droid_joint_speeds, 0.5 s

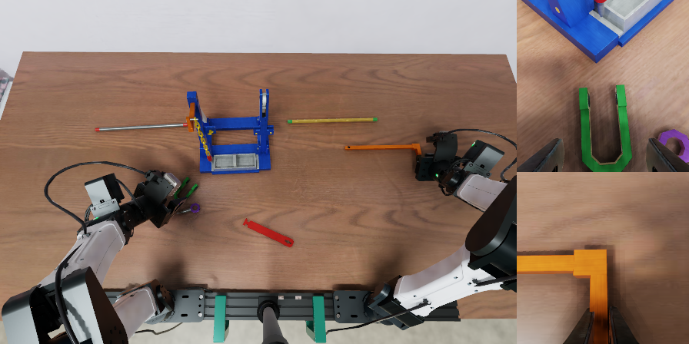R joints -34 112 51 6 -23 -28, 387 -438 14, 67 2 -75, 3 -100 0, 10. L joints 22 79 24 -9 42 56, 269 242 47, 55 -49 -67, -68 -73 -3, 52. Camera 60 34 796, 34 -1 -94, 0 -100 1

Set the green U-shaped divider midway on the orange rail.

[0.00, 0.00, 0.00, 0.00, 0.00, 0.00, 1.00, -0.01, -0.02, -0.03, 0.03, -0.02, -0.05, 0.43]
